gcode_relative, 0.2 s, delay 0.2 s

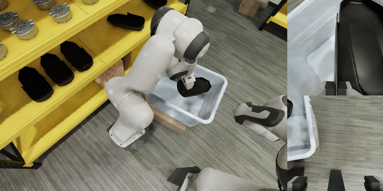R 383 -215 556, 0 0 -100, 8 -100 0, 76. L 473 228 396, 16 4 -99, -46 -88 -11, 4. Camera -146 26 1377, 31 29 -91, 68 -73 0

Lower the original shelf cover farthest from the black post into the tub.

T1 G91 G1 X0.0 Y0.0 Z0.0 A0.0 B0.0 C0.0 S75.9
T2 G91 G1 X0.2 Y0.4 Z-53.2 A-1.8 B0.2 C-0.1 S0.0
